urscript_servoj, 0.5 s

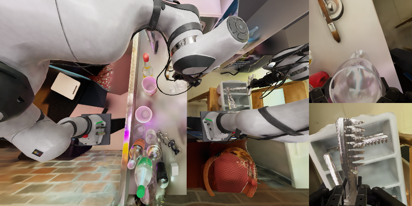R joints -14 22 -34 -139 12 146 -41, 273 -829 211, -17 5 -98, -29 -96 0, 21. L joints -38 36 -40 -87 25 112 -59, 249 -165 391, 2 3 -100, -41 -91 -3, 84. Camera 58 22 905, 13 -3 -99, -2 -100 3
servoj([-0.2407, 0.3771, -0.5927, -2.4207, 0.2151, 2.5550, -0.7168]) # right
rq_move(196) # right
servoj([-0.6670, 0.6237, -0.6985, -1.5253, 0.4410, 1.9572, -1.0289]) # left
rq_move(16) # left

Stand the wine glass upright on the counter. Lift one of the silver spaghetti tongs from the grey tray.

rq_move(255) # right
servoj([-0.6757, 0.6665, -0.6838, -1.5612, 0.4517, 2.0537, -1.0402]) # left
rq_move(129) # left
